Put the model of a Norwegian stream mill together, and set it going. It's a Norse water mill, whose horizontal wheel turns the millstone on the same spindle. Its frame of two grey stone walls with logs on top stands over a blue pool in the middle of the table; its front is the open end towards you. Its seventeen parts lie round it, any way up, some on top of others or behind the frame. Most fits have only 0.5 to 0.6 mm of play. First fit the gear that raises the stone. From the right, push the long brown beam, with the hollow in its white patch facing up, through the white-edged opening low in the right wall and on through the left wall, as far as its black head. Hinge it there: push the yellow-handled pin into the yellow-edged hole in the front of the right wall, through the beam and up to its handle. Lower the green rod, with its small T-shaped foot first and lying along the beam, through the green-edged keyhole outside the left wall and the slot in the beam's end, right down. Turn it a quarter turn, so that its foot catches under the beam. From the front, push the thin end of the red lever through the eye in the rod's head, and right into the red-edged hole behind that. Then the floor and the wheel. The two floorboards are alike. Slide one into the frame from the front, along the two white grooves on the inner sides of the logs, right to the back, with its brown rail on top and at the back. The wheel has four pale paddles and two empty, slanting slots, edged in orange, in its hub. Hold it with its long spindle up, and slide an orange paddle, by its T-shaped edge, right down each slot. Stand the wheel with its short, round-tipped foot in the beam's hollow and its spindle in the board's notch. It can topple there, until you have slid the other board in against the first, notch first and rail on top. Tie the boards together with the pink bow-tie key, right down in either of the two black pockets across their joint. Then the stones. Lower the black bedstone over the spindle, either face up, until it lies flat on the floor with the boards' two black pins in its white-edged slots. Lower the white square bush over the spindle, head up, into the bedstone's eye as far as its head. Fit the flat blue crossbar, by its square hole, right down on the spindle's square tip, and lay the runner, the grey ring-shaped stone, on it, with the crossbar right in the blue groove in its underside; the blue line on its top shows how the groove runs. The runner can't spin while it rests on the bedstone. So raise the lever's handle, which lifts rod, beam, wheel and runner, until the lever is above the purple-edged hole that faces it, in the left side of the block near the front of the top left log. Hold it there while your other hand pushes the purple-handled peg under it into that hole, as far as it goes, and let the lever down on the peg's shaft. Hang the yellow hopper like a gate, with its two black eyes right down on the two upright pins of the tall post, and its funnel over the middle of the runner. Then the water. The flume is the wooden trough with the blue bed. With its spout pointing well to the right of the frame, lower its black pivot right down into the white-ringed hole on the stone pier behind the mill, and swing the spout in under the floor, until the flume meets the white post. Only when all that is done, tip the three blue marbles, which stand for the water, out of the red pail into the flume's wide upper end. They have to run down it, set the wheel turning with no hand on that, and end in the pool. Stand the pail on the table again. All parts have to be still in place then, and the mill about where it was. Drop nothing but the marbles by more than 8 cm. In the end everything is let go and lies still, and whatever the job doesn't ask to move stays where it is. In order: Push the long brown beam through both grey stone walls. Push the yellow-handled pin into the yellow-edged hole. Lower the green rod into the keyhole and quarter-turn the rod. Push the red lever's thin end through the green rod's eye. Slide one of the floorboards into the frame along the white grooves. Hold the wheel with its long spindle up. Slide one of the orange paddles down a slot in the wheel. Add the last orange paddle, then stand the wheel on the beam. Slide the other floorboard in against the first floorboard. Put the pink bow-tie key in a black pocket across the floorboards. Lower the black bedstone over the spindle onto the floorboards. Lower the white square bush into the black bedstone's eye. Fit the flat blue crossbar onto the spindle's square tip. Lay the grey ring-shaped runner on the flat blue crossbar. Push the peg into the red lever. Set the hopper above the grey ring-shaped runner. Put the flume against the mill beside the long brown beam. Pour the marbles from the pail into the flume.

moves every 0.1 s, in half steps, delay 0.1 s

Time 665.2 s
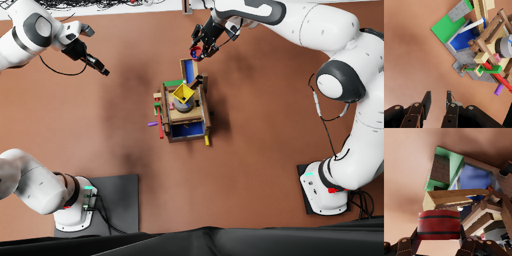C569 R498732418449581471551501414057e602644346 L411726393551584484567449446027e366623293

R513502506527488448490
R513506506527488448490
R511508508529488449490
R511510508529490449490
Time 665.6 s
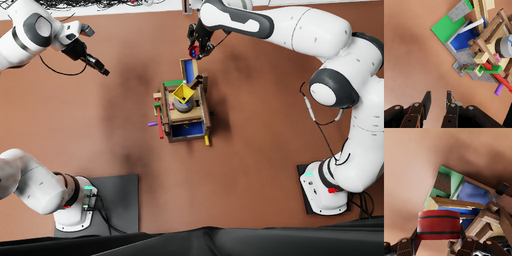C569 R498732419471594482557503418057e596646343 L411726393551584484567449446027e366623293

R512510511530490450490
R512508511530490450490
R512508511533490450490
R512506511535490451490
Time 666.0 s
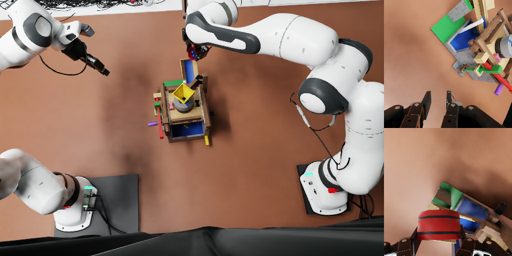C569 R497734418492600496563502423057e589649340 L411726393551584484567449446027e366623293

R511506512536490452490
R511504512539492452490
R512502514539492452490
R512502514541492453490
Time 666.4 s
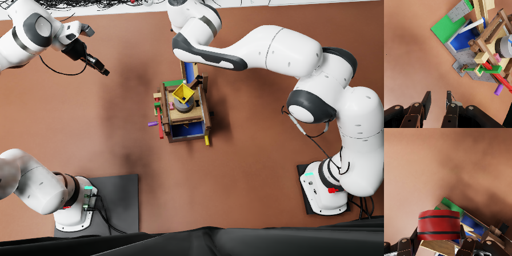C569 R496736418512598514569501428057e582653336 L411726393551584484567449446027e366623293

R511500512542492454490
R511494512544492455490
R512488511544490458490
R510484510544490458490
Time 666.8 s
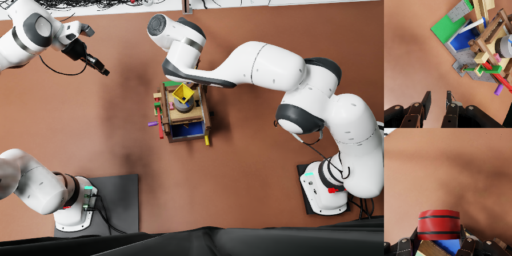C569 R495738418529589534574501433057e575658331 L411726393551584484567449446027e366623293

R510480510546492459490
R510478510548492460490
R509476509550492460490
R510474510538496470490
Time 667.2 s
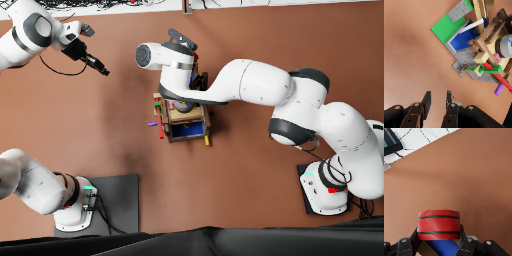C569 R495739418541574553579500439057e570663326 L411726393551584484567449446027e366623293

R513474509525500481490
R515472513515502489490
R518470515511504491490
R517470514510504493490
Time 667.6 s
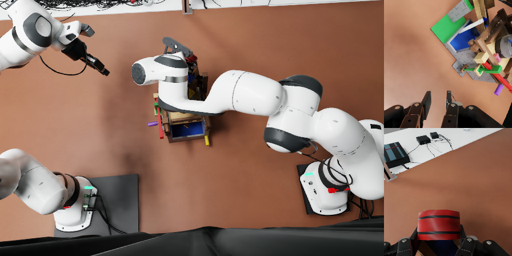C569 R494739418544566561581500441057e567666322 L411726393551584484567449446027e366623293

R516474512509504491490
R511480505506502495490
R504488501505502496490
R502494497
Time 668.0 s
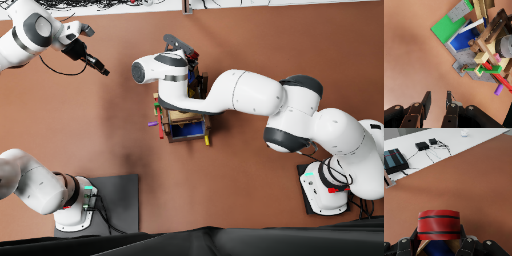C569 R496736419547563562580500440057e567666322 L411726393551584484567449446027e366623293

hold
hold
hold
hold
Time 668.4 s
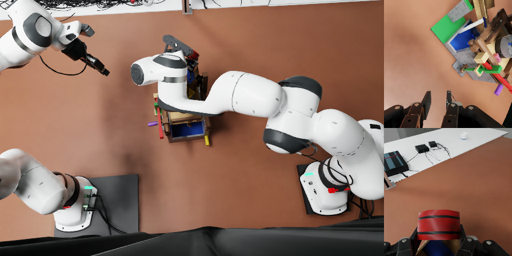C569 R496735419548561563580500440057e567666322 L411726393551584484567449446027e366623293

hold
hold
hold
hold
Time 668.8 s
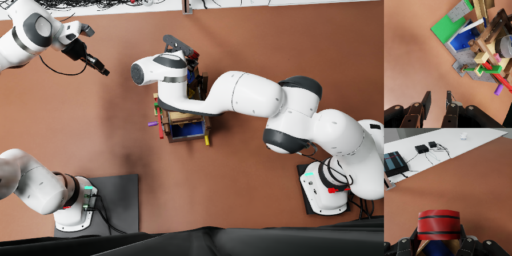C569 R496735419548561563580500440057e566666322 L411726393551584484567449446027e366623293

hold
hold
hold
hold
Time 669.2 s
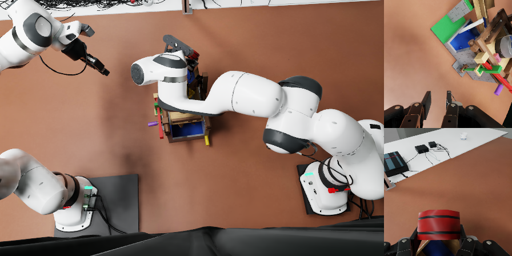C569 R496735419548561563580500440057e566666322 L411726393551584484567449446027e366623293

hold
hold
hold
hold
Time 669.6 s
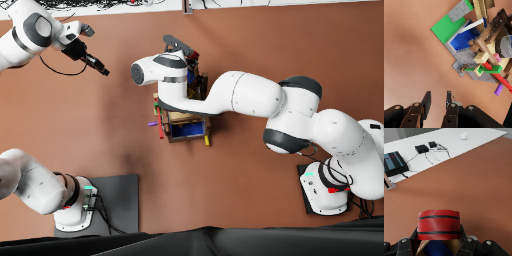C569 R496735419548561563580500440057e566666322 L411726393551584484567449446027e366623293

hold
hold
hold
hold
